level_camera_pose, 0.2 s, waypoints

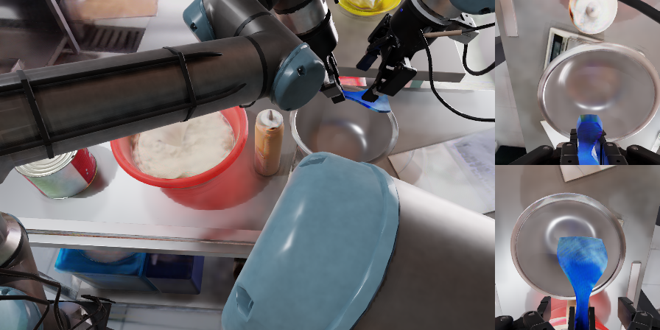R 214 472 474, -34 94 1, -5 0 -100, 76. L 169 500 477, 47 88 -6, 2 6 100, 22. Camera 781, -1 85 53, 100 1 0
R554618368466594501495500400076 L542625369547588494502506600022

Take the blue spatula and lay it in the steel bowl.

L545616369547588494502506600000
